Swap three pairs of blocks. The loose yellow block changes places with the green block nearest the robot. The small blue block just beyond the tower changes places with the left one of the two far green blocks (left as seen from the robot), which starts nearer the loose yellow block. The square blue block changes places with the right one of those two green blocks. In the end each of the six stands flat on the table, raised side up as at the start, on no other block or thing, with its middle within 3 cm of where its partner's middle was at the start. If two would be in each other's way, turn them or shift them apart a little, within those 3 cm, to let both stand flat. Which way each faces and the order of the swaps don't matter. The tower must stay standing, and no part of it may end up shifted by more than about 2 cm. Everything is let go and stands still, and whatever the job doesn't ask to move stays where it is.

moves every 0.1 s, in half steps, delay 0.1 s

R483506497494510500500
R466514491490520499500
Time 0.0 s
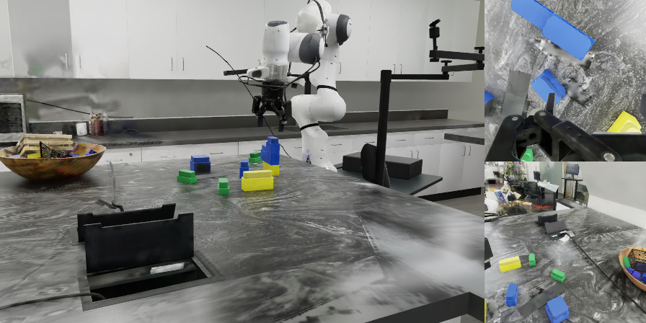C510 R524538607497599511573510433089e584441700

R442524487487536499500
R425532484484546499500
R417536479483552497500
R414536476483556494500
R414534473487556496500
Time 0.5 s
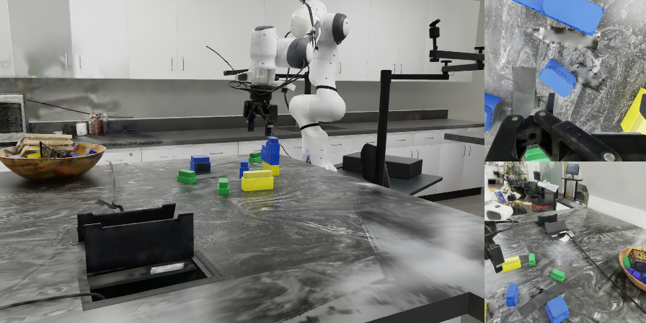C510 R513543605498600504558504418089e580441697

R412532471493558496500
R411530467497558497500
R410530466497558497500
R405530464499556499500
R403532467500556500500
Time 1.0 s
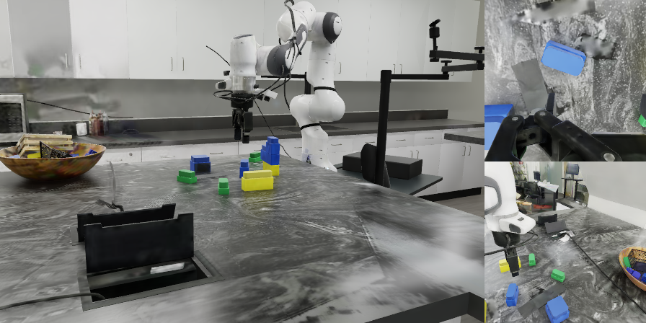C510 R498549602500600500527500404089e571442689

R400532470500556500500
R398532471501556501500
R398530474501554501500
R401530474503552503500
R405528476503550503500
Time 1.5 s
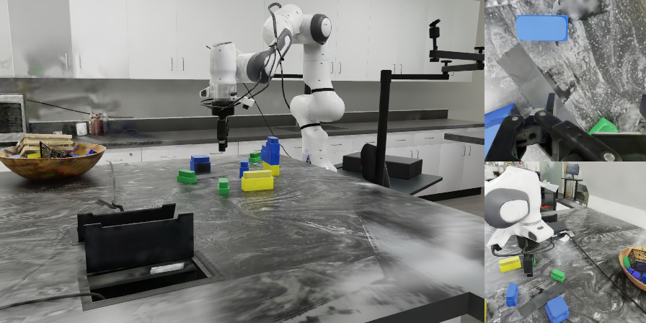C510 R482556598501600499490499400089e558446680

R411526476503546503500
R417522479503544503500
R422520481503540503500
R428518484503536503500
R432516486503534503500
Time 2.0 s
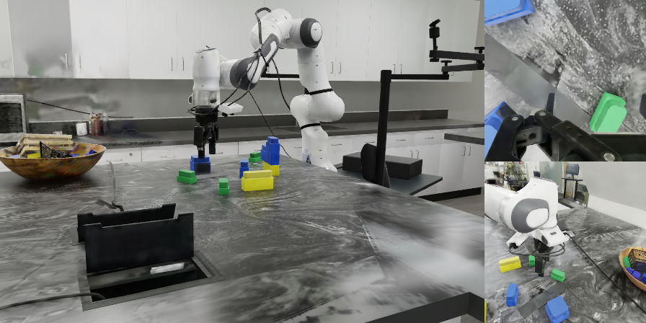C510 R469561594501600499465499406089e549451673

R436514487504532501500
R443512489504530501500
R456508493504522501500
R463506494503518500500
R469504497503516500500
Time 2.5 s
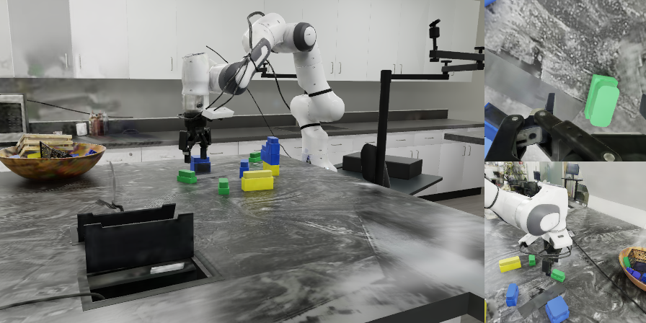C510 R462564592500600498451499413089e544455670

R470502499503516500500
R475500500504514499500
R476500499504514499500
R476500499504514499500
R475500500504514499500
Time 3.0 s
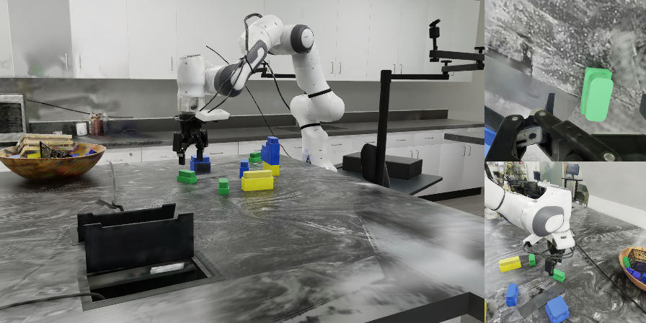C510 R458565591500600498446499416089e542457668

R479500501504512499500
R484498501504508499500
R490496501504506499500
R494494503504506499500
R496494504504506499500
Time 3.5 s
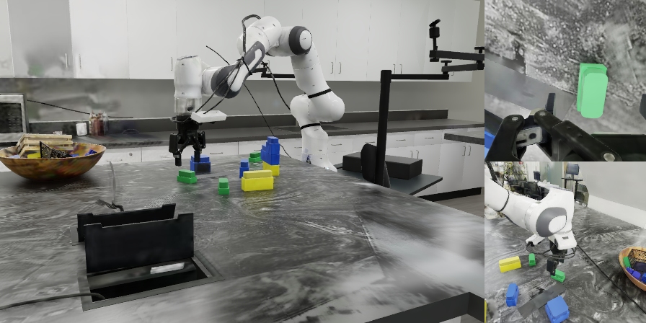C510 R456566591500600499443499418089e541458667

R496494504504504499500
R494496503
R494498503
R494500503
hold
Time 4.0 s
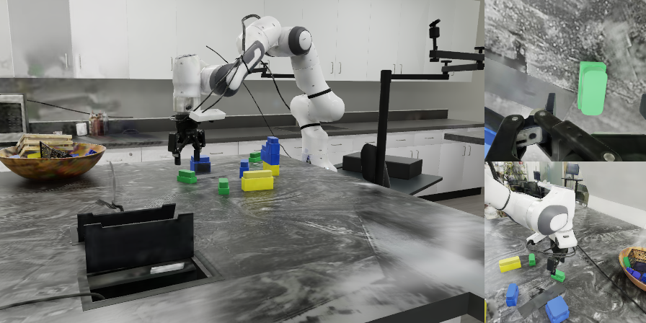C510 R456565591500600500442500419089e540459667

hold
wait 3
R499510501500502500500
R496522501500504500500
R496534501500506500500
R494540500499506501500
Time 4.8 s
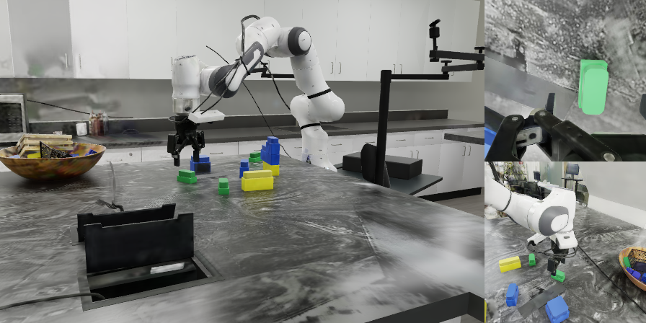C510 R455567592501600501441501419089e540459666

R494530497
R494528494
R496524496
R497520494497502503500
R499520496
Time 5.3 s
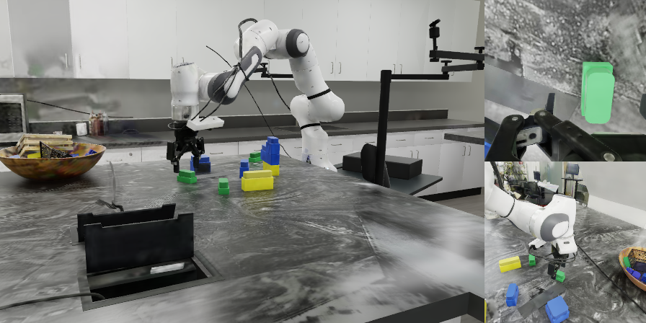C510 R455572592502600502439502421089e538461665

R497522494
R497518494496502504500
R497518494496502504500
R499516496
R500512497
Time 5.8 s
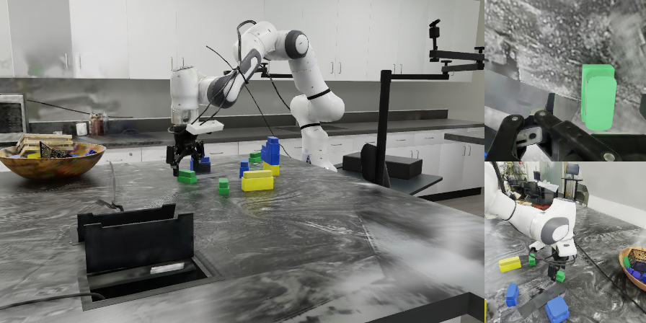C510 R455575592502600502438502421089e537462664

R500510497
R500508497496500504460
R500506497496500504460
R501506499497500503460
R501506499497500503460
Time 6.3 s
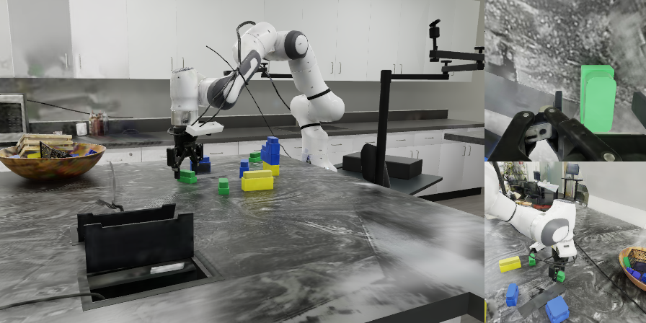C510 R454576592501600502438502421070e537462664

R503504500497500503460
R503502500499500501460
R504498501499500501460
R503496503499500499466
R503496503499500499469
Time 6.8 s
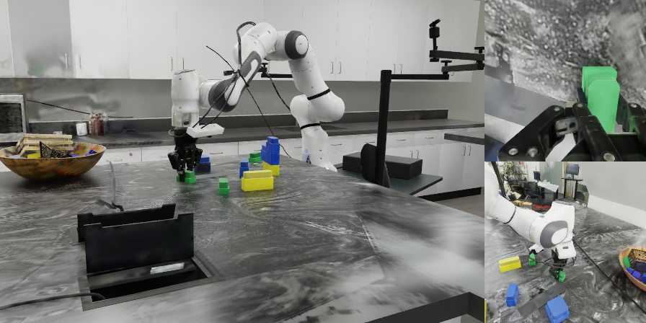C510 R454577591500600501438500421031e537462664

R503496503499500499469
R503496503499500499469
R504496501
R503496500
R501496499
hold
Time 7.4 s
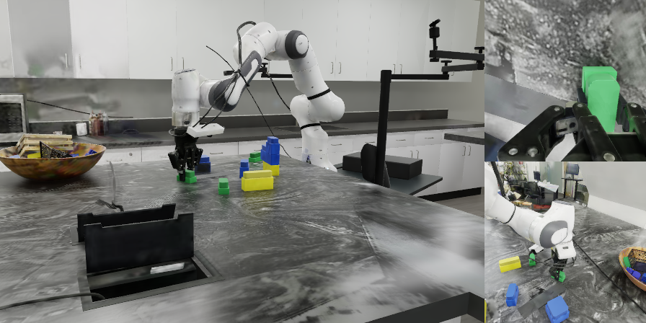C510 R454576592500600501438500421031e537462664

hold
hold
hold
hold
hold
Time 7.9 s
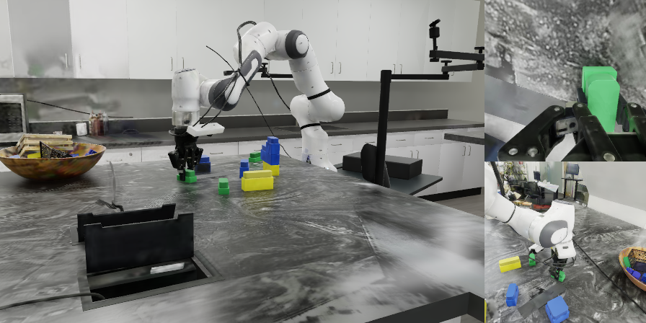C510 R455576592500600500438500422031e538462664

R507484504500494500490
R513468507500488500490
R531460517500472500490
R551454526501460499490
R566460533501452499490
R575468538501448499490
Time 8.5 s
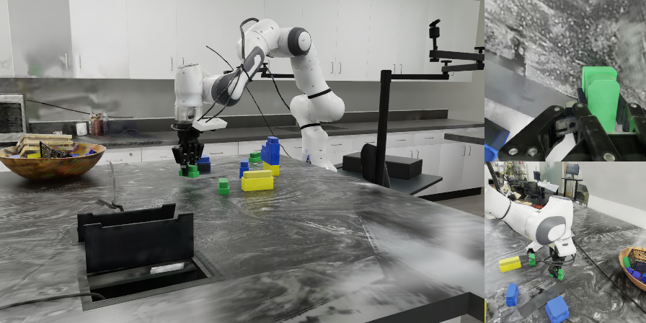C510 R457572593500600499449499414031e540458667

R575478541503446500490
R572486544501446501490
R565494540501448501490
R561500538500450503490
R554504534500454503490
